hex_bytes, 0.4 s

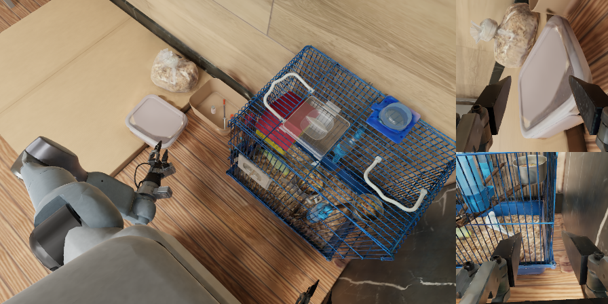R 265 837 -79, 60 42 68, 75 0 -66, 40. L -270 1045 431, 10 30 95, 25 92 -31, 56. Camera 1197, 0 93 36, 100 0 0

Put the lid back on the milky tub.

8008008008008008009AC46E9677FDA1994FAD96D5
